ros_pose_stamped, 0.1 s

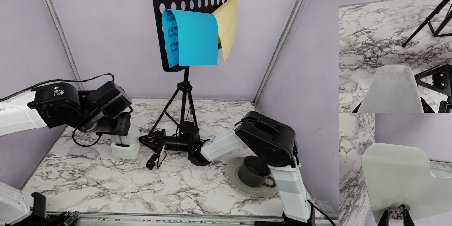R 265 101 139, 13 99 -3, -14 4 99, 19. L 236 165 254, 69 -9 -71, -15 -99 -2, 58. Camera -161 -4 633, 77 0 -64, 2 -100 2
right_pose: {position: {x: 0.2647, y: 0.1008, z: 0.1395}, orientation: {x: -0.007, y: 0.717, z: 0.691, w: 0.094}}
right_gripper: {position: 0.0186}
left_pose: {position: {x: 0.2363, y: 0.1647, z: 0.2538}, orientation: {x: 0.923, y: -0.072, z: 0.378, w: 0.017}}
left_gripper: {position: 0.0580}

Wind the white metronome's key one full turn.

right_pose: {position: {x: 0.2650, y: 0.1006, z: 0.1425}, orientation: {x: 0.146, y: 0.699, z: 0.697, w: -0.063}}
right_gripper: {position: 0.0000}
left_pose: {position: {x: 0.2360, y: 0.1648, z: 0.2542}, orientation: {x: 0.923, y: -0.072, z: 0.378, w: 0.017}}
left_gripper: {position: 0.0178}
